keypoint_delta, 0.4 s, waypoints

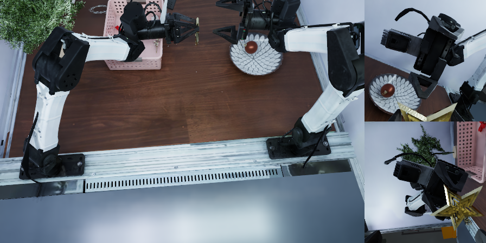R 102 606 591, -100 0 7, -1 99 -11, 94. L 31 637 591, 100 -9 2, -3 -48 -88, 49. Camera 843, -1 92 39, 100 1 0

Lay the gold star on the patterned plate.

R495511498501497507501505500 L504476498497499505501478480
